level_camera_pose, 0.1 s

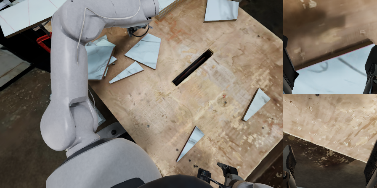R 327 604 -206, 9 100 -4, 30 1 95, 95. L -27 678 564, -19 92 35, 91 2 42, 91. Camera 755, 0 97 24, 100 0 0
R582651199509600496530501595095 L493669391481592535591502542091

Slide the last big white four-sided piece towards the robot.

R582651199509599497530500595095 L492670392479592534588502547093
